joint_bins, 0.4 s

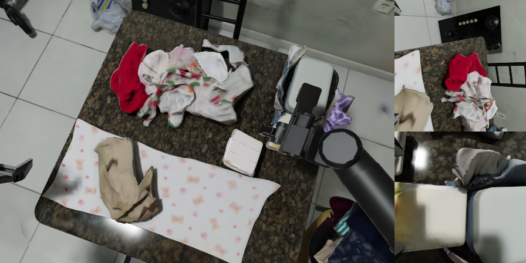R joints -73 -35 86 -80 -138 35 -65, 523 -136 96, 25 0 -97, -5 -100 -1, 97. L joints 51 25 66 -138 37 48 -45, 260 475 223, 77 -23 -60, -27 -96 2, 107. Camera 219 14 959, 27 9 -96, 32 -95 0

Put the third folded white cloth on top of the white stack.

125 127 129 139 133 136 138 221 128 128 128 128 128 128 128 255
